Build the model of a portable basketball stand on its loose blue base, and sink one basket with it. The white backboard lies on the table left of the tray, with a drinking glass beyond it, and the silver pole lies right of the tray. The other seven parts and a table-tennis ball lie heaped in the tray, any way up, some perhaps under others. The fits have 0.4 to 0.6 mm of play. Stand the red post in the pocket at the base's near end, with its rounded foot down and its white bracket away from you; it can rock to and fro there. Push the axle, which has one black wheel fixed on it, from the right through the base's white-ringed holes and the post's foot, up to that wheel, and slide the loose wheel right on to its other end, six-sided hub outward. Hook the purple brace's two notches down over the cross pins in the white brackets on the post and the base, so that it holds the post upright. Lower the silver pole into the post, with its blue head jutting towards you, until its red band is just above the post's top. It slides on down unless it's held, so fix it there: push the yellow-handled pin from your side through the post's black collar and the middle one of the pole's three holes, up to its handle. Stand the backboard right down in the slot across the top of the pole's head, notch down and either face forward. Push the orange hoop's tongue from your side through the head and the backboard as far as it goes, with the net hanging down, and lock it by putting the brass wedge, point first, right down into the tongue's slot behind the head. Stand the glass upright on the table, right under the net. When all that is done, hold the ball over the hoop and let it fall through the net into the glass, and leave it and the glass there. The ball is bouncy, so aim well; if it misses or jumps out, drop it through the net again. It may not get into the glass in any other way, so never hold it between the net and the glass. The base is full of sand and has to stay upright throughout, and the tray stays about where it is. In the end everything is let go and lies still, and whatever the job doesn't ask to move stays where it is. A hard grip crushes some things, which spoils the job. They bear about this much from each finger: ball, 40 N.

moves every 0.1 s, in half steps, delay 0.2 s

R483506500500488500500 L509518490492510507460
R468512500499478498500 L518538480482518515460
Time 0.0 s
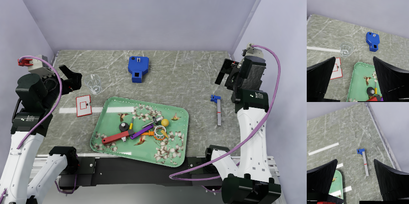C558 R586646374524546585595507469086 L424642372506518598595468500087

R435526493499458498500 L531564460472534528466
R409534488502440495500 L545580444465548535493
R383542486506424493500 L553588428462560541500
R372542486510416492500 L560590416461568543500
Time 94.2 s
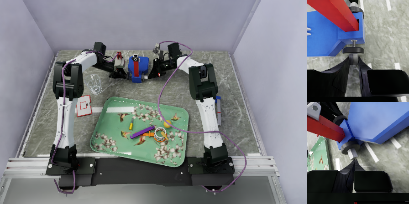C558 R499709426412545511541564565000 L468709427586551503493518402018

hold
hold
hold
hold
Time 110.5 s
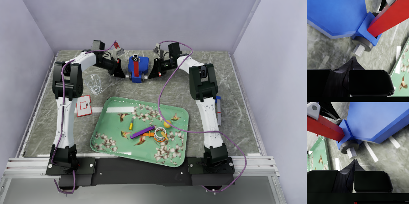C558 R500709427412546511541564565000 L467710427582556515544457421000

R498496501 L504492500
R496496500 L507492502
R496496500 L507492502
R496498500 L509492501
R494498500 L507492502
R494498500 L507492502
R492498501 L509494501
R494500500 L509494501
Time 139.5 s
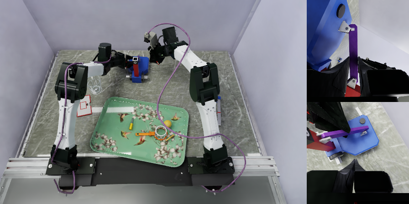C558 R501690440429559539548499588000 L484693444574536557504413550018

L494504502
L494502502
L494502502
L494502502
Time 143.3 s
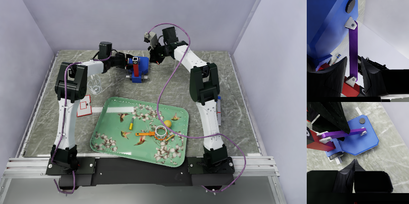C558 R501690440429559539548499588000 L485693443575541551504419559032

L494508507
L492504501
L486502497501498504500
L475492486
L462474480
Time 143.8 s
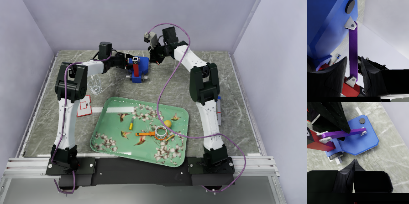C558 R501690440429559539548499588000 L485694442575541552504419559032

L450464472
L442458467
L448460471501500504500
L460462475
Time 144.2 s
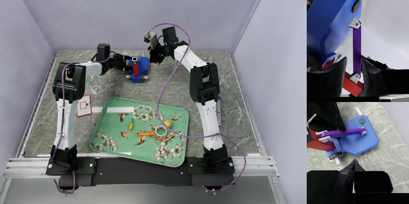C558 R501690440429559539548499588000 L481694440574542553503420559033

L478462483505502502500
L490460487507504502500
L494460491507504502500
L495460493509504501500
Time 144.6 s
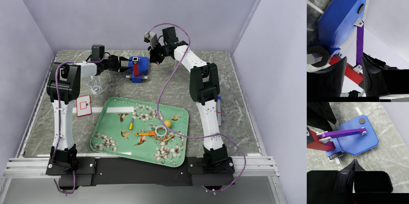C558 R501690440429559539548499588000 L476694438572544553503421561033

L495460493508504499500
L495460493508504499500
L496462495506504500500
L495472498504504500500
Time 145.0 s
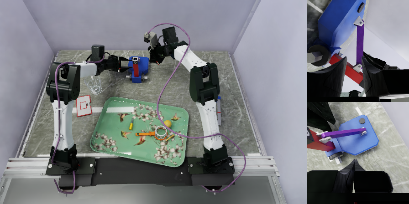C558 R501690440429559539548499588000 L476693437572544553503421561033

L495490498
L498504501
L501508502
L501504504
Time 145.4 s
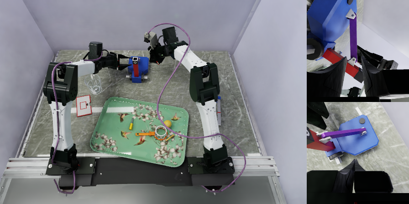C558 R501690440429559539548499588000 L475688436573542553504419558033

L502504506
L502502506
L502502506
L502502506
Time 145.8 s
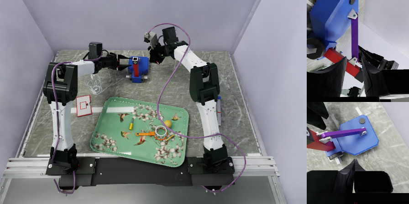C558 R501690440429559539548499588000 L475689436573543553505419559033

L501504504
L501508502
L502510499
L502510499
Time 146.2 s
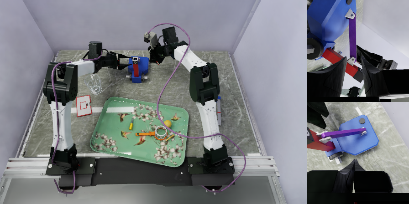C558 R501690440429559539548499588000 L475687437574542553504419558033

L502510499
L488516492501500513500
L474522482501502525500
L458512463504498543500
L443496447506492560500
L447464420512480568500
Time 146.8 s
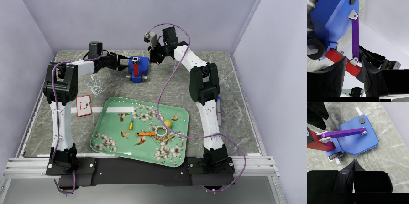C558 R501690440429559539548499588000 L474690436572546552509419558033

L460440398516474573500
L480444377520466572500
L502462364521464569500
L496494353519458564500
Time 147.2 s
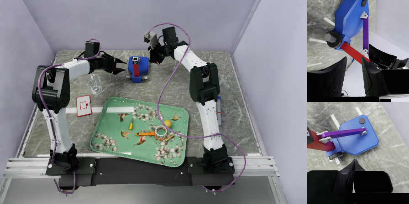C558 R501690440429559539548499588000 L468686425553561559527422556033

L477512354519452559500
L453518357526450554500
L439516361533450551500
L431516364539456551500
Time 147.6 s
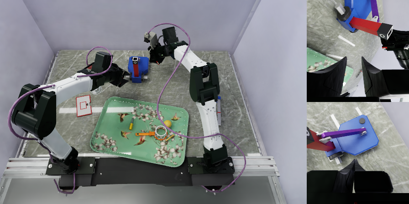C558 R501690440429559539548499588000 L474682400530566569544426551033

L427516370544462552500
L424520377548474556500
L421526381550484562500
L426526389552496568500
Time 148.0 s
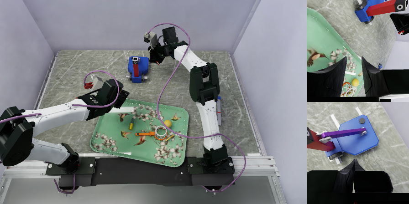C558 R501690440429559539548499588000 L472685372509556582559430541033

L434524397555506573500
L453524409553518576500
L468524418553526580500
L489538433547530581500
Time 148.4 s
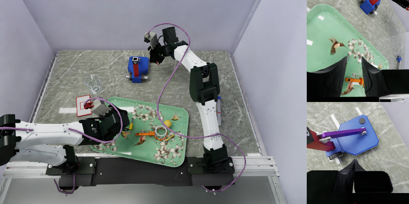C558 R501690440429559539548499588000 L471691352507540591580443518033

L503554443540530581500
L508568460531524574500
L515568473525518563500
L515544490521510543500
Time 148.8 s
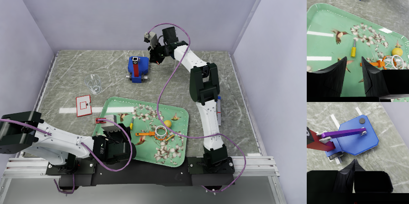C558 R501690440429559539548499588000 L474699341515531594596472494033

L516522498519506527500
L504498505518502512500
L494486507517500506500
L492478507517498504500
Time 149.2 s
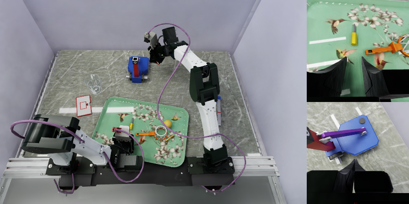C558 R501690440429559539548499588000 L477711337515532593599496486033

L490478508517498504500
L488478509517498504500
L484480508517498504500
L484482508515498505500
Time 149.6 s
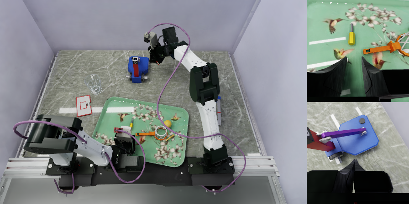C558 R501690440429559539548499588000 L479711337516532594599496485033

L484486508513498506500
L483492507510498505500
L487496505506498504500
L488500503
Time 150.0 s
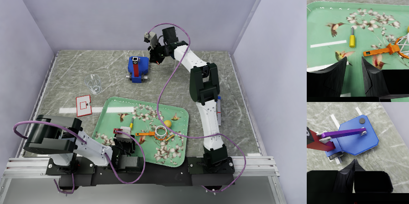C558 R501690440429559539548499588000 L478709338515527595599497485033

L492504501
L496504500
L497504499
hold
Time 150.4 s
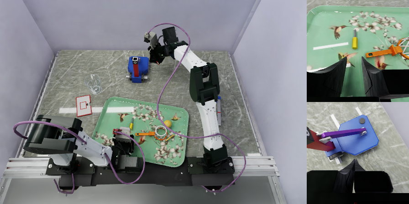C558 R501690440429559539548499588000 L477708338514525596599500486033

hold
hold
hold
L509502505499502498500
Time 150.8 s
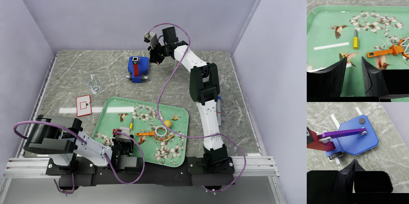C558 R501690440429559539548499588000 L476708338514525596599500486033

L514502509499504496500
L524500523499504496500
L534494532498506494500
L532494548495504493500
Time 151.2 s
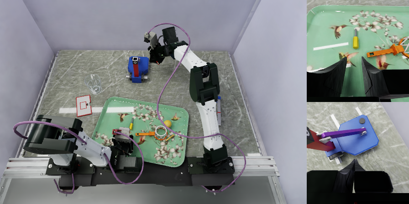C558 R501690440429559539548499588000 L476709338515524596599500485033

L527496552496504495500
L523502549496504495500
L524506544499506496500
L522514530497508497500
